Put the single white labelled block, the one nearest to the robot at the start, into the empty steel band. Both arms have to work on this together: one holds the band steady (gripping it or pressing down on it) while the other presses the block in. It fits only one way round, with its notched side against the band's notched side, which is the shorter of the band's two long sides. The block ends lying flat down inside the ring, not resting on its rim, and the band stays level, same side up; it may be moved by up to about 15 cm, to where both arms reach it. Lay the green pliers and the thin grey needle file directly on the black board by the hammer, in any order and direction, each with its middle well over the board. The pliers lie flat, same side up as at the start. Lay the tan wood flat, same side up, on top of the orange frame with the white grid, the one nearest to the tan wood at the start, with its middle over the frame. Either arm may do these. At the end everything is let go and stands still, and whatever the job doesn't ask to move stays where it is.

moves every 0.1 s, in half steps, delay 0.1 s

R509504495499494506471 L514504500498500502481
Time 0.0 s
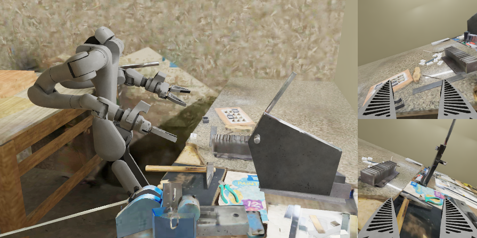C521 R497662628591539489503468405119e347624682 L516657759593535491480529406119e350625759

R519508490499488512471 L526510499498500504481
R540506481498480518488e569648376 L542508499498500502493e552570549
R554508476499474524500e616676312 L550510498496500502500e565580559
R572502474497466528500 L564516495495500507500
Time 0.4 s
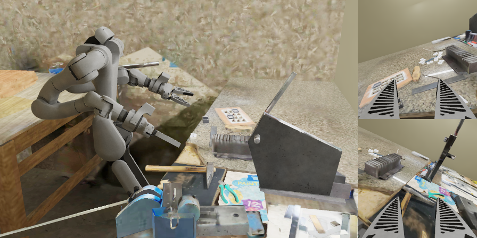C521 R499667625585552499517470406088e356640666 L521660759592538491480526406099e358635763

R583500465496464533500 L578518495493500509500
R586500456494462533500 L590516496493498507500
R583502452492460535500 L595516499493498507500
R577506449490462535500e647400306 L596518497493500507500e648564526
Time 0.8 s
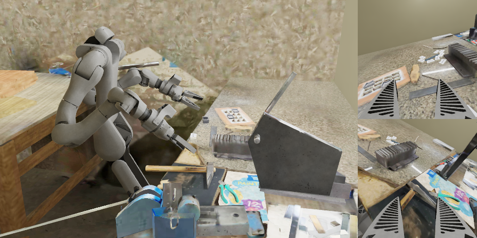C521 R512672621566572521549479415088e390655618 L536666758589544489479520404100e381653770

R572508444486462534500 L597516501493498507500
R572506440479462531500 L594518497493498509500
R570500440479460527500 L594518497493498509500
R571490438476460521500 L595518499493498509500
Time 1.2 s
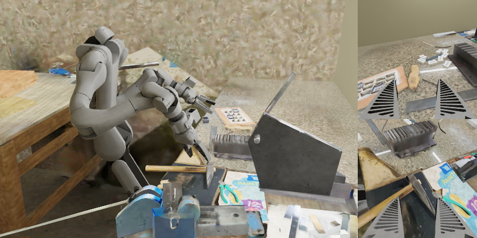C521 R523680616535588531576492436088e417634589 L553672757586550487478513403100e408662773

R575478437472460517500 L595520501493498509500
R574474445469458514500e618366477 L595520499491500509500e608498480
R576474443463450512500e624360492 L592522496491500509500e602492474
R576472439457444511500e621356503 L592520494491498507500
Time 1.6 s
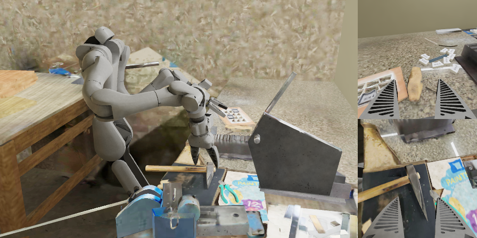C521 R530685611515595526590497456088e434616583 L571679758582556485479506403100e429663772

R577472435451436510500e620360515 L588522496493498507500
R579474433445432508500e618370527 L576524494493500507500
R580472427440430505500e611384536 L568524496494500505500
R581476431446434502500e595408542 L550526498e538490476
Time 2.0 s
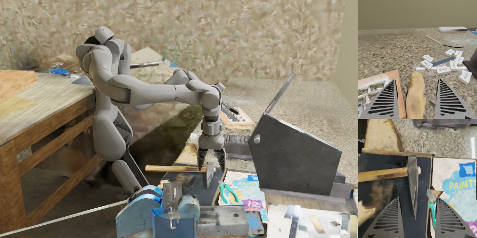C521 R535690608502599510599500483088e449604585 L587685757578560483479500402100e445660769

R579480447456444499500e579438541 L536530496498500502500e521496473
R563494485479472496500 L519530492
R530528501494490499500 L512524497
R512536497 L508518501
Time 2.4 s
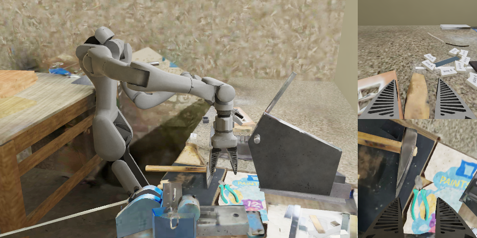C521 R546690599501599487599500512088e462594591 L593691757577561483479499402100e449659766

R502532498e511492507 L506514497
R500518498e506486503 L504506498
R514490502
R508492503
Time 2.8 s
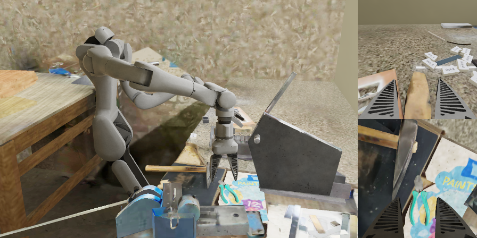C521 R546696598500599486599502513088e463595593 L594694757577561483479499402100e449659765

R504496502
R504496502
R504496502
R504496502
R504498504
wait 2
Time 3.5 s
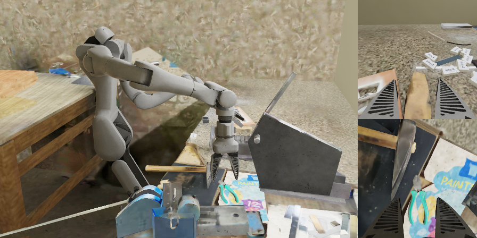C521 R547695598501599486599501514088e463594593 L594694757578561483479499402100e449659765

hold
hold
R499500490500500500460 L500502500500500500476
R496500482500500500460 L500506500500500500476
R492500465500500500464 L500510498500502500491
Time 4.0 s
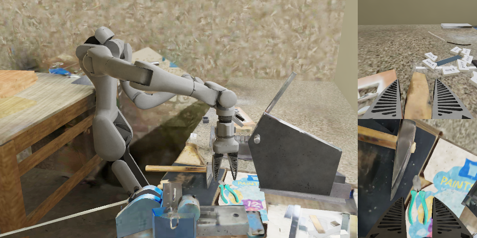C521 R547695598501599486599501514057e463594592 L594694757578561483479499402079e449659765

R490500451498500500489e489482487 L500514498
R490502443498500500495e487482487 L498516498
R500494448 L498518498500502500500
R495504452 L498520498
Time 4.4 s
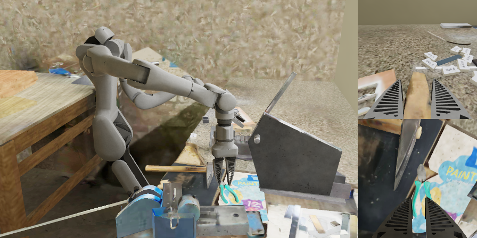C521 R545696589501599486599501514033e461592591 L595695756578560482478499402075e448659765

R489512457 L496522500
R488518469 L496520500500502502500
R490524479e498494498 L496518498e495500513
R492528487e502494502 L496514500
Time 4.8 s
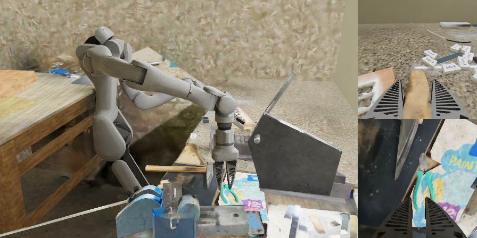C521 R544698582501599486599501514033e460593590 L595698756578560481477498403075e448659765

R506514495 L494516505
R502516500 L496516502
R496522498 L496514502
R492522501 L496512500
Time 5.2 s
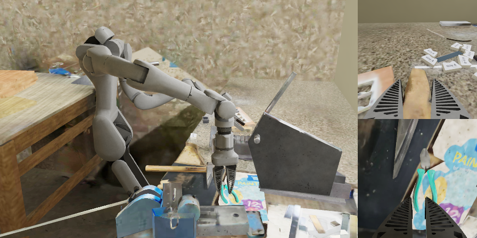C521 R544701581502599486599500514033e461593590 L595700756578560481477499403075e447659766

R492520501 L496510500
R494516499 L496510500
R494514499e504492502 L496508500
R494510501e502490500 L496506500
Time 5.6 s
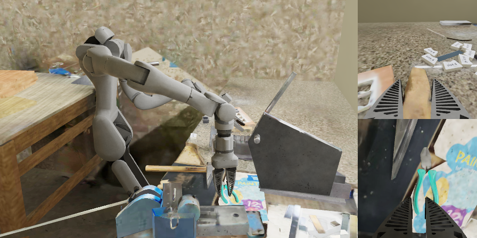C521 R543704581501599486599501514033e461594591 L595701756578560481477499403075e447659766

R506496501 L496506500
R500500500500500500500 L500500500
R500500500 L500500500
hold
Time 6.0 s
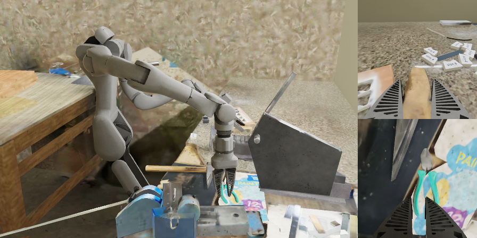C521 R544704582502599486599500514033e461593591 L595701756577560481477499403075e447659766

R498502498
R496502498
R496502500
R496502500
R496502498
R496502500
R498506500 L500502500
R498506498 L498504500
R498508500
R498508502 L498502500
R496508502
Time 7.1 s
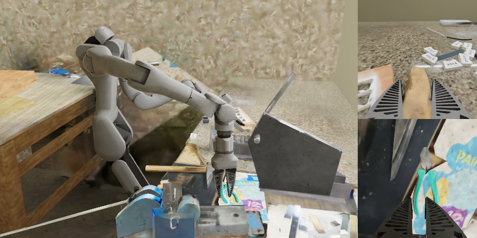C521 R544704581502599486599500514033e461594591 L595701756577561481477498403075e447659766

R496506502
R496504500
R496504500
R496504500
R496504500
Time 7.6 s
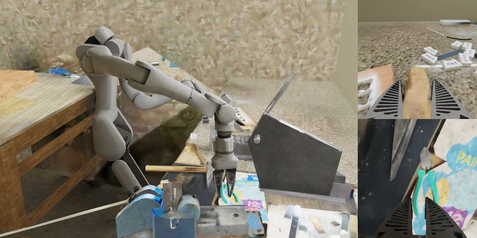C521 R544704582502599486599500514033e461594591 L594702756577561481477499403075e447659766

R496504500
R496504500
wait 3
R500502500500500500467 L500502500500500500460
R500500500500500500467 L500502500500500500460
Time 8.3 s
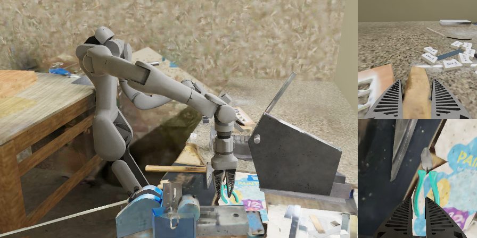C521 R544705582501599487599501514027e461594591 L594702756577560481477499403067e447660766

R500500500500500500479 L502500500500500500460
R500500500500500500479 L502500500500500500460
R500500500500500500479 L502500500500500500460
R500492500 L502494500
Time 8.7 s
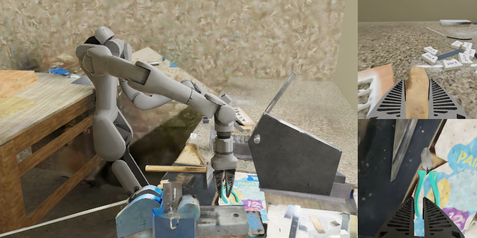C521 R544705582501599487599501514022e461594591 L594702756577560481477499403059e447660766

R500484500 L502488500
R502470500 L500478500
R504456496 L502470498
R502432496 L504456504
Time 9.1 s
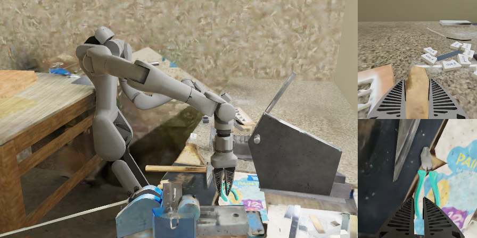C521 R543702582501599487599501514022e460592590 L594700756577561481477498403059e447659767

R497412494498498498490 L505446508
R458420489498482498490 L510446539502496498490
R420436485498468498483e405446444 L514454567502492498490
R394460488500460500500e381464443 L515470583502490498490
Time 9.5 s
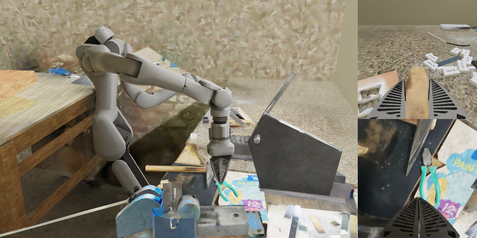C521 R536690581501599486597502523000e453585585 L595692761577561482479498402059e450658769

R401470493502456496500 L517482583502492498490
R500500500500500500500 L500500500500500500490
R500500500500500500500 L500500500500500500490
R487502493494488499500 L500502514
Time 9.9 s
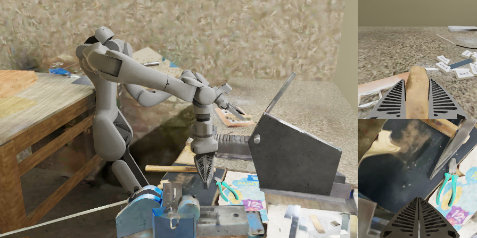C521 R524686580503599486592502539000e439582578 L596690770578560485483498402059e451657773

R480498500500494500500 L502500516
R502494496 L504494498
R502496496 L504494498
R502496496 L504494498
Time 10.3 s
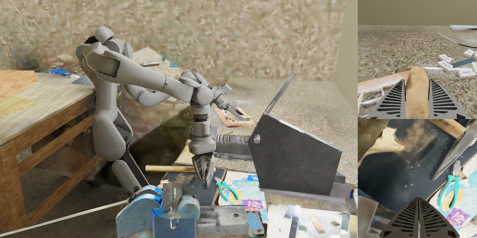C521 R522687580504599486591503542000e438582578 L596691772578561486484498401059e451657773

R515498508500504500540 L507494509
R528500519500508500540 L508496521
R551506539500514500540 L510498533500498498490
R565512555500518498540 L512498537500496498490
R565514555498516498530e579486539 L512504533
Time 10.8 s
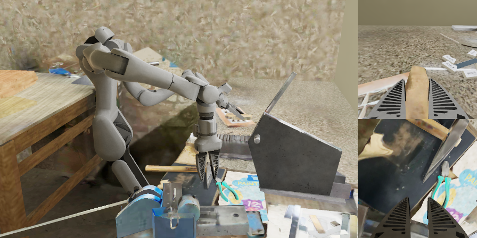C521 R528687585503599487593502537045e444581580 L597691776579560487484498401059e452656774

R560516552498514500513e575490544 L511508529
R553510538498512500500 L508514519
R542514534498510500500 L505516509502498500490e499502490
R527518521498506500500 L502514504e497504488
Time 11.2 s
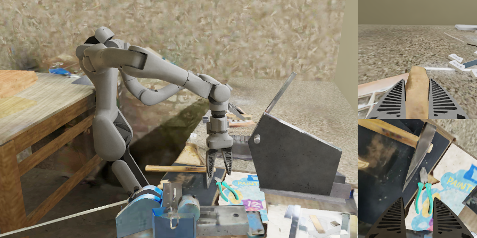C521 R541689596503599486597501526073e459580588 L599693782579560488486499401059e453656776

R520520516500504500500 L502514500
R513518509 L500512504
R507518505e513492513 L498512502
R504514504e511488511 L498512502
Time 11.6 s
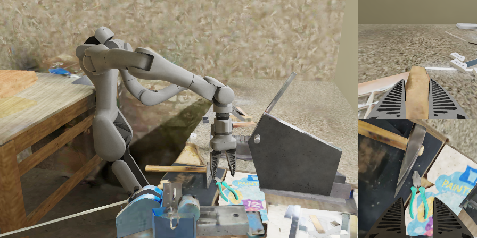C521 R544693599502599487597501523073e463582592 L599695782579560488486499401059e452656775

R512502501 L498512500
R508498499 L498508500
L498504500
hold
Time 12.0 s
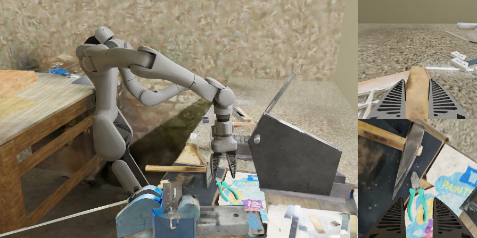C521 R545694600502599486597501523073e465581593 L599697782579560489486499401059e452656774

hold
hold
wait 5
R500504502502500500483 L500502500
R498508502504500500483
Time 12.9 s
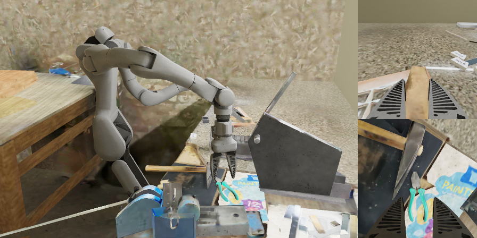C521 R545695600502599486597501523073e465581593 L599697782579560489486499401059e452656774

R496514502506500501492
R492520503508498503500
R494522505508498503500
R494524503508500503500 L500502500
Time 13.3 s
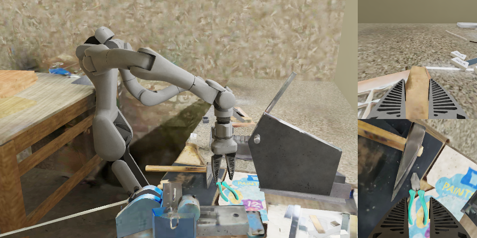C521 R545696600502600491597500524055e464583593 L599697782579560489486499401059e452656774

R494522503506500503500
R494520503e504504504 L500502498
R496516504504500502500e504500504
R500510502
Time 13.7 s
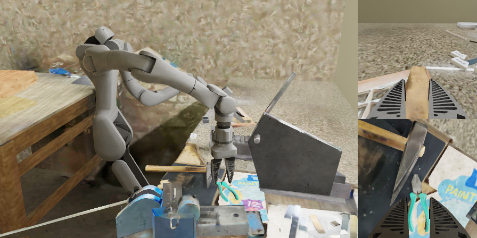C521 R544700600500600495597501524055e465585593 L599697782579560489486499401059e452656774

R502506500 L500500500
R498510500
R496512500
R494510501 L500502500
